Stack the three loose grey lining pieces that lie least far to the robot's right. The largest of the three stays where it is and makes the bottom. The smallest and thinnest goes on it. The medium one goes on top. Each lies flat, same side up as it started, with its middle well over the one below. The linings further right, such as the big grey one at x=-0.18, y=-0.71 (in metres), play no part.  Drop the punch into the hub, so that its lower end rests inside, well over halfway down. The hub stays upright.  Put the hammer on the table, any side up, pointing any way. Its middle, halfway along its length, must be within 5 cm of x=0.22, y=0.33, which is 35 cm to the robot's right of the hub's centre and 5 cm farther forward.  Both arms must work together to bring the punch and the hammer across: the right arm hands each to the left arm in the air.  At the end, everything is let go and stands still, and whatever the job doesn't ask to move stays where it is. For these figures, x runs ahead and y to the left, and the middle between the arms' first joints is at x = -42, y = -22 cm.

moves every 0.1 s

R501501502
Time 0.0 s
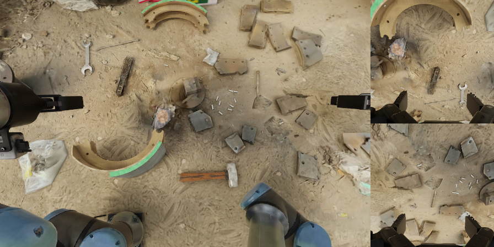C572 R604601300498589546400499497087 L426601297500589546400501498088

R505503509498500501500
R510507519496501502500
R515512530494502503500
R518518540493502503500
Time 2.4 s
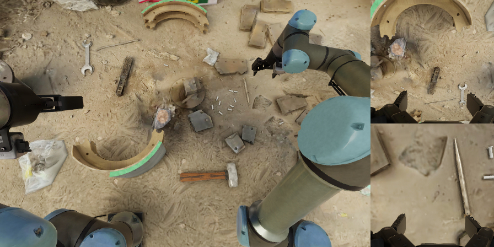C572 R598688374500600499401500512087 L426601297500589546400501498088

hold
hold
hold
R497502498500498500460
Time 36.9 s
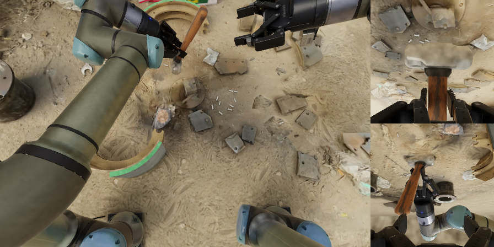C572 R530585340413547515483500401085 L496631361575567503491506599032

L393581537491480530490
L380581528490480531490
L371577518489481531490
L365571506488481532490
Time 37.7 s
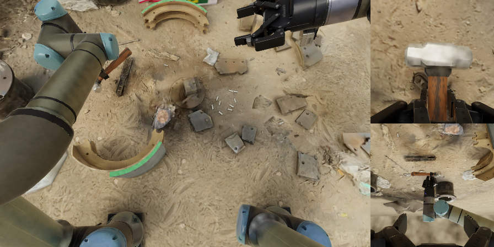C572 R530585340413547515483500401085 L405677365505600497443506582032

L395526470488490523490
L410520470489492520490
L428514473491494517490
L447509478493496512490
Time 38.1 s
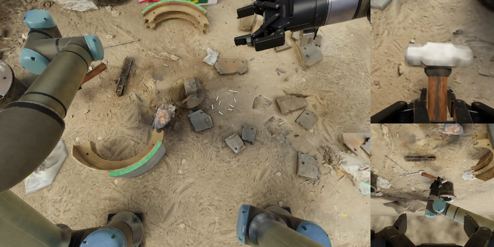C572 R530585340413547515483500401085 L374683355482597484435501576032

L467506486495498507490
L485504493497499503490
L496503498
L499502498
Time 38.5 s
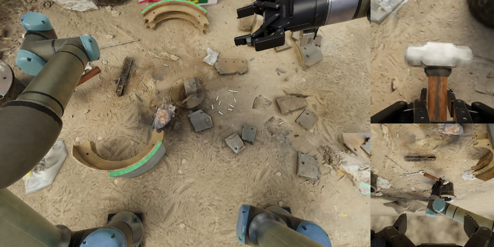C572 R530585340413547515483500401085 L368684352479596481433500575032

L500502498
L499502498
L500502499
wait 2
R500504499500499499500
R503514498503498496500
R506530497506495492500
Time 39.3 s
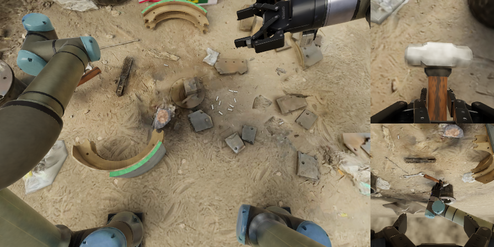C572 R530588340414549515484503401085 L368684352478596480433500575032

R509547495510492488500
R513560492512488484500
R517572489514485481500
R521579487515482479500
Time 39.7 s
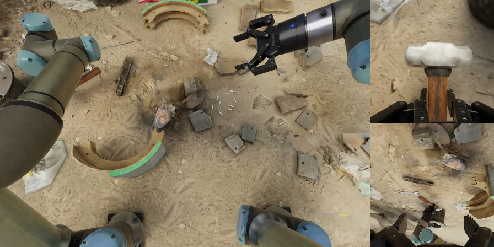C572 R536610338424564512502520402085 L368685352478596480433500575032

R525586484516479477500
R530589480516477475500
R533590476515474474500
R536587474513473475500
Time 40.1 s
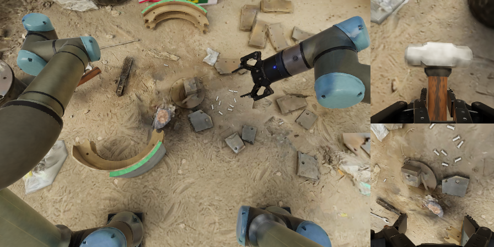C572 R548642331445583507538532414085 L368684352478596480433500575032

R538583472512471475500
R540578469510471476500
R540570467508471476500
R539561467506472478500
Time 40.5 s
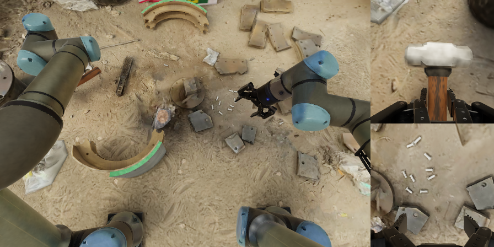C572 R563670320471596502575524438085 L368684352478596480433500575032

R537553468504474479500
R533545470503476482500
R529536473501479484500
R523527477500483487500
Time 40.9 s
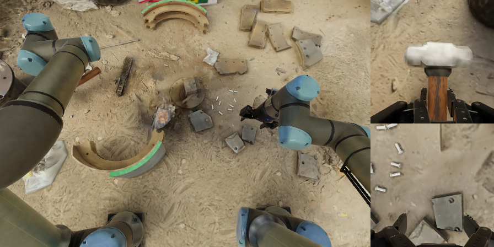C572 R575685310493600501593507464085 L368684352478596480433500575032

R517519482499487490500
R510511488500492494500
R504505494500496498500
R500501498
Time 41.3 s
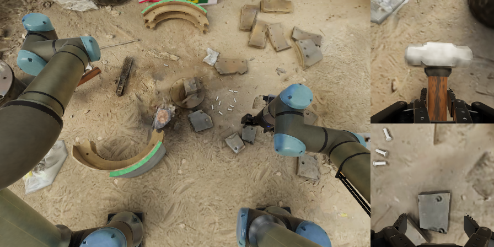C572 R579689306500600500596500473085 L368684352478596480433500575032

hold
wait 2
R500505500 L500505500
R500509500 L500510500
R500514499 L500514500
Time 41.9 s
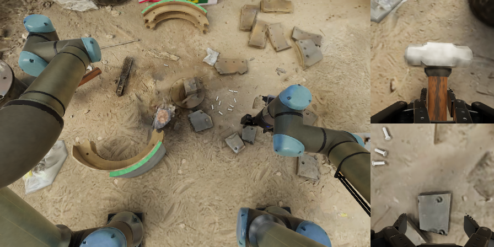C572 R579691306500600500596500473085 L368686352478596480433500575032

R500514499 L501515499
R500515499 L501515499
R500515499 L501516499
R500515499 L500516500
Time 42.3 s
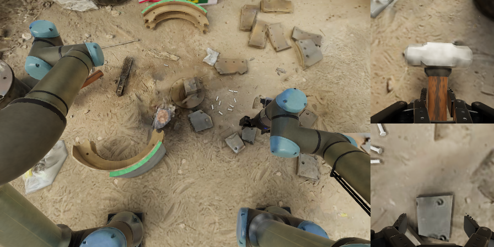C572 R579696306500600500596500473085 L368692352478596480433500575032

R500515499 L500516500
R500515499 L500515499
R499515499 L500515499
R499514499 L500515499
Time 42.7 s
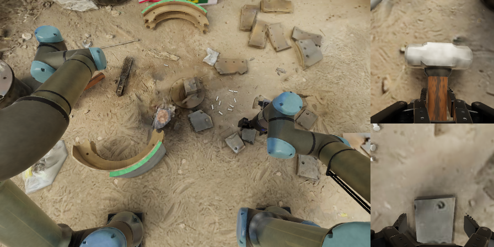C572 R579701306500600500596500473085 L368697352478596480433500575032

R499513499 L500514499
R499510499 L500510499
R499507499 L500507499
R499503499500501500460 L500504500500500500540
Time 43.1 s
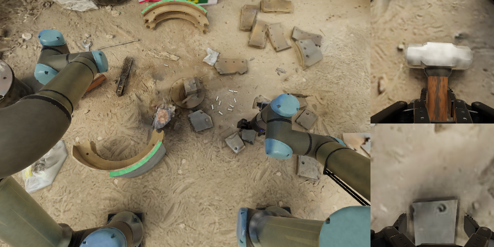C572 R579704306500600500596500473084 L368700352478596480433500575032

R499501499500501500460 L500502499500500500540
R499500499500500500460 L500501499500500500540
R500500499500500500460 L501500499500500500540
R500500499500500500460 L501500499500500500536
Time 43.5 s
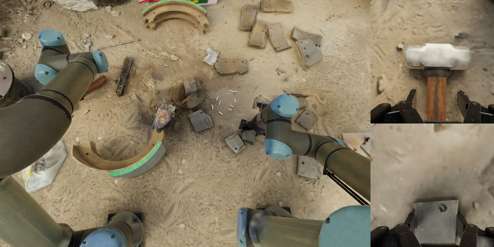C572 R579704306500600500596500472063 L368700352478596480433500575070

R500500499500500500460 L501500499500500500524
R500496500500500500460 L500496499500500500512
R500492500 L500492500
R499487500 L500488499
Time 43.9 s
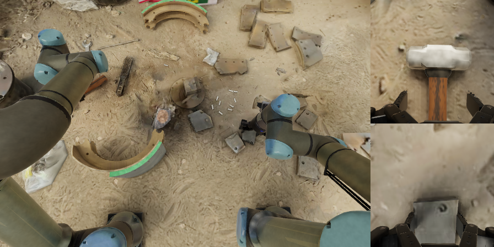C572 R579703305500600500596500472063 L368699352478596480433500575088

R499485501 L500486500
R497485502 L500484500
R496486503 L500484501
R494486504 L500485501
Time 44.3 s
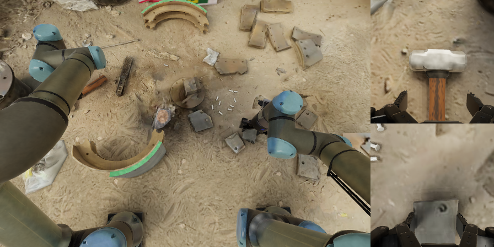C572 R577698305500600500596500472063 L368694352478596480433500575088

R493486504 L500485501
R492487504 L500485500
R492487503 L500484500
R492487503 L500485500
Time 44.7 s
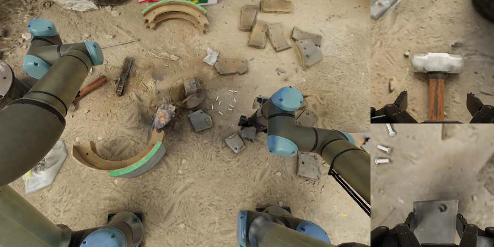C572 R575693306500600500596500472063 L368689352478596480433500575088

R492486503 L500485501
R495491503 L500490501
R498495502 L500495501
hold
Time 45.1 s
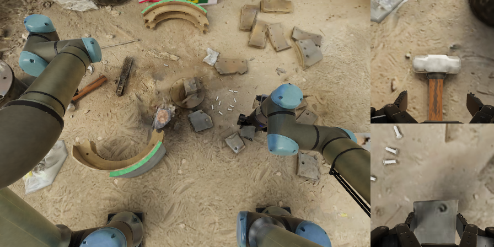C572 R573691307500600500596500472063 L368686352478596480433500575088

hold
R492499506500497500490
R469497518500491500490
R436497531500482500490
R407497535500476500490
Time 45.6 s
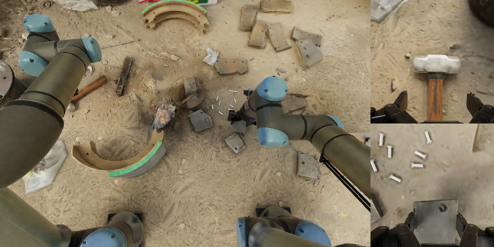C572 R558690314500600500599500486063 L368685352478596480433500575088

R394500529500474500490
R399503518500477500490
R428504508500484500490
R465503502500493500490
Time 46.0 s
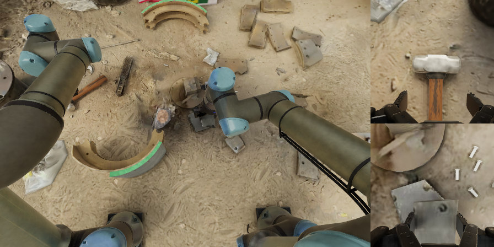C572 R526690320500600500599500512063 L368685352478596480433500575088

R492501500
hold
hold
hold
R497504502
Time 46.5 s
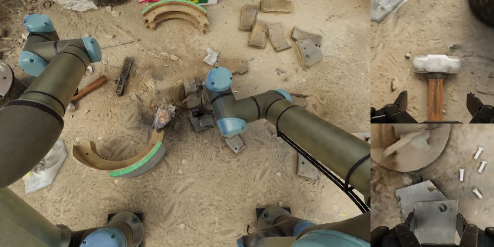C572 R525690320500600500599500513063 L368685352478596480433500575088

R493507503
R490510504
R489510504
R490512503
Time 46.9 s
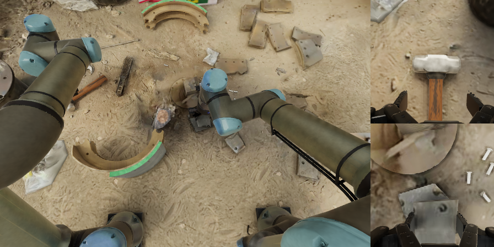C572 R522694321500600500599500513063 L368685352478596480433500575088

R491512503
R494513502
R496512502
R498510501
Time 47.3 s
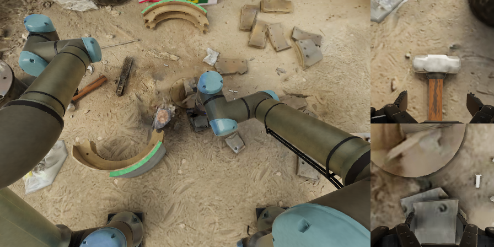C572 R520698322500600500599500513063 L368685352478596480433500575088

R499508499
R500504499499499500522
R500502499499499500522
R500500500500500500522
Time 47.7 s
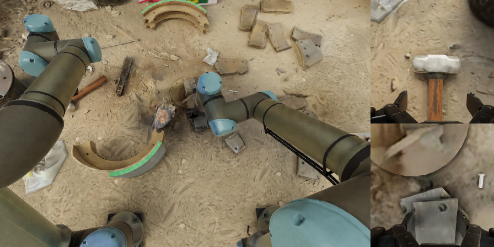C572 R520700322500600500599500513075 L368685352478596480433500575088

R500500501500501500516
R500495500
R500491499
R501485500
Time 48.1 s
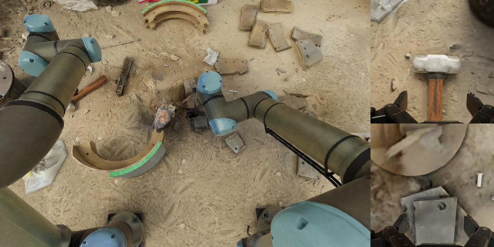C572 R520698321500600499599500513085 L368685352478596480433500575088

R501484500
R504483498
R506484497
R508485496
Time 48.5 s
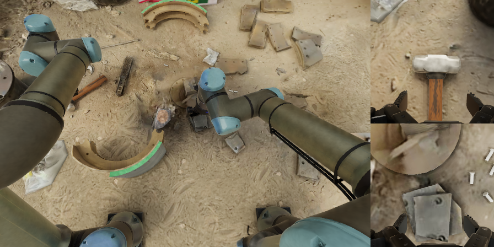C572 R521692321500600500599500513085 L368685352478596480433500575088

R508487494
R505492496
R502496498
hold
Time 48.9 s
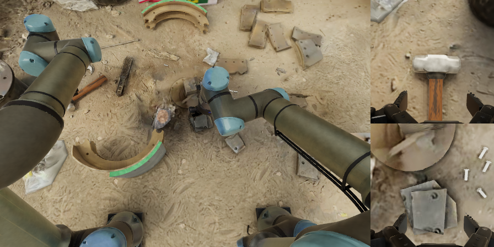C572 R523690319500600500599500513085 L368685352478596480433500575088

hold
R505499498500498500500
R518497492500495500500
R535495483500490500500
R549494474501486500500
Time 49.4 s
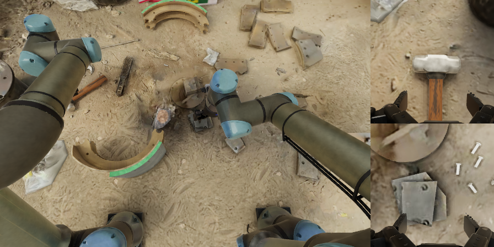C572 R531689315500600499598500521085 L368685352478596480433500575088

R556495466501483500500
R557497461501481500500
R553500459500482500500
R544503460500483500500
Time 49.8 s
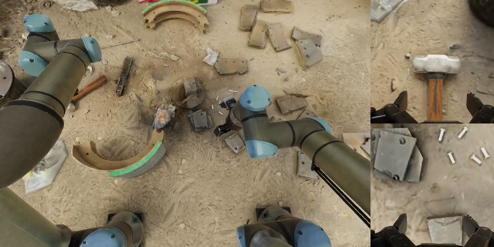C572 R551688301500600500591500543085 L368685352478596480433500575088

R533504466500487500500
R520503478500491500500
R509501491500496500500
R503501498
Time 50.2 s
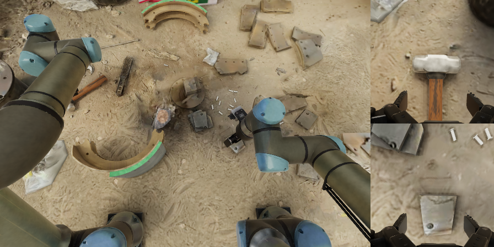C572 R558689294500600500586501552085 L368685352478596480433500575088

hold
hold
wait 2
R502504499
R504508497
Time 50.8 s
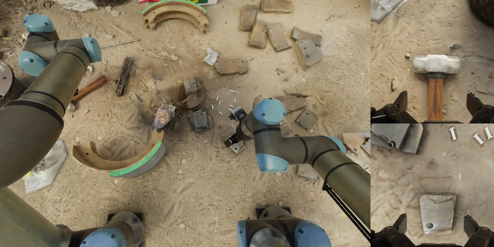C572 R558690294500600500586500552085 L368685352478596480433500575088

R505512496
R506513496
R505514496
R505514496
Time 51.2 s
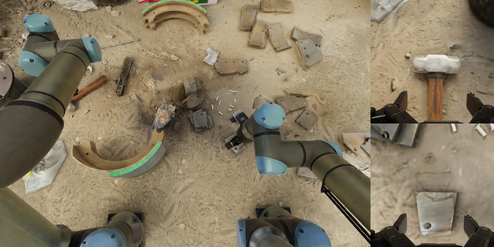C572 R560695293500600500586500552085 L368685352478596480433500575088

R504514497
R504514498
R503515498
R502515498
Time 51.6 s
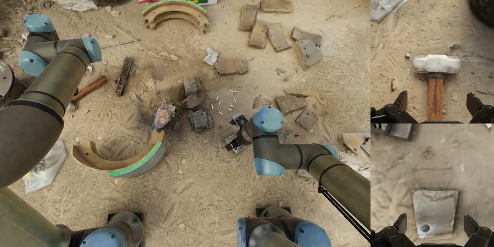C572 R561700292500600500586500552085 L368685352478596480433500575088

R501514499
R501513499
R500509500
R500507500
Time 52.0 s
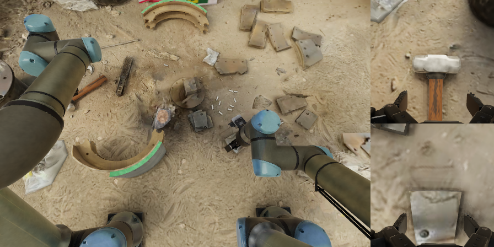C572 R562704292500600500586500552085 L368685352478596480433500575088

R500503500500501500460
R500501500500501500460
R500500499500500500460
R500499500500500500460
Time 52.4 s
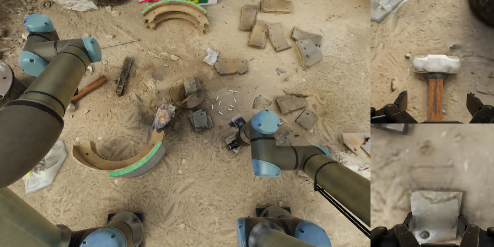C572 R562704292500600500586500551065 L368685352478596480433500575088

R500499500500500500460
R500499500500500500460
R500496501500500500460
R500492501
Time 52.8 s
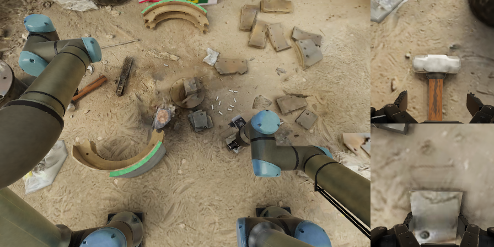C572 R562704291500600500586501551065 L368685352478596480433500575088

R500488501
R500487501
R499486502
R497486502
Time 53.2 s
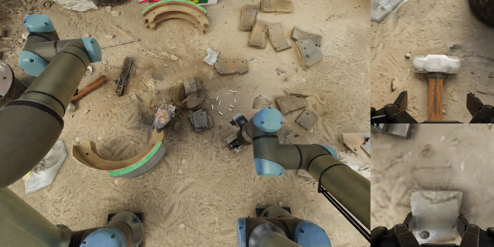C572 R561699292500600499586501551065 L368685352478596480433500575088

R495486503
R494487504
R494488505
R494488505
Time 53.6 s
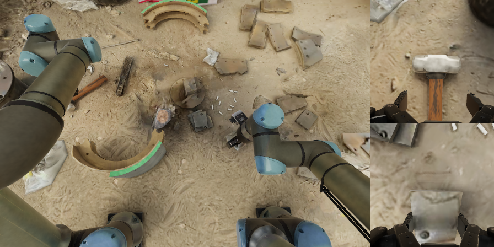C572 R560695293500600499586501551065 L368685352478596480433500575088

R493488505
R493488506
R495493504
R498497502
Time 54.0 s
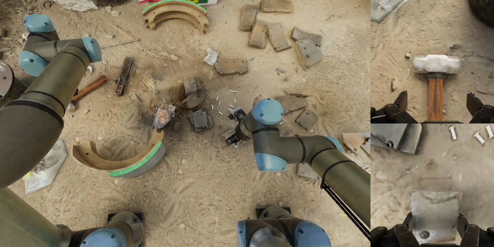C572 R558691295500600500586501551065 L368685352478596480433500575088

hold
hold
R492497507
R472493525
R446490545
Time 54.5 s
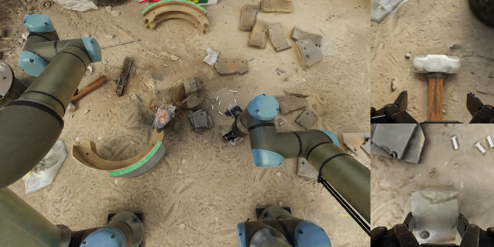C572 R552690300500600500586500551065 L368685352478596480433500575088

R425491555
R420495548
R438499531
R469501512
